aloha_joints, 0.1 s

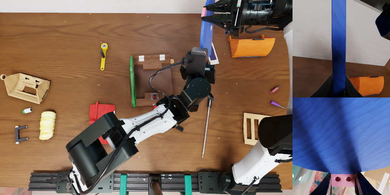R joints -3 113 123 -65 -65 104, 447 -126 361, 30 89 -34, -91 17 -37, 24. L joints -56 114 69 43 -36 -22, 399 -148 240, 94 -33 -1, -30 -88 35, 8. Camera 63 34 786, 32 0 -95, 1 -100 0
[-0.982, 1.986, 1.201, 0.752, -0.626, -0.386, 0.09, -0.052, 1.973, 2.139, -1.131, -1.137, 1.822, 0.26]

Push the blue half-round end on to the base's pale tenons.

[-0.982, 1.986, 1.201, 0.752, -0.626, -0.385, 0.00, -0.052, 1.973, 2.139, -1.131, -1.137, 1.822, 0.52]
